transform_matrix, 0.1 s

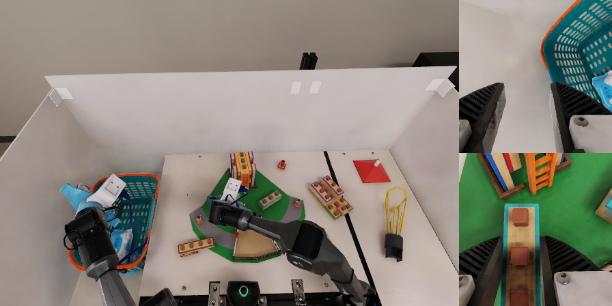R 353 61 53, 54 -17 -82, -36 -93 -4, 31. L 267 476 282, 64 46 -61, -29 -60 -75, 43. Camera -80 70 905, 63 0 -78, -2 -100 -1
right matrix: 0.761 -0.361 0.539 0.353 -0.318 -0.932 -0.174 0.061 0.565 -0.039 -0.824 0.053; gripper: 0.031
left matrix: 0.710 -0.288 0.643 0.267 -0.657 -0.599 0.457 0.476 0.254 -0.747 -0.615 0.282; gripper: 0.043

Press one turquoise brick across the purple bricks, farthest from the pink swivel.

right matrix: 0.713 -0.484 0.507 0.353 -0.484 -0.863 -0.143 0.009 0.507 -0.144 -0.850 0.108; gripper: 0.000
left matrix: 0.710 -0.287 0.643 0.267 -0.656 -0.601 0.457 0.476 0.255 -0.746 -0.615 0.282
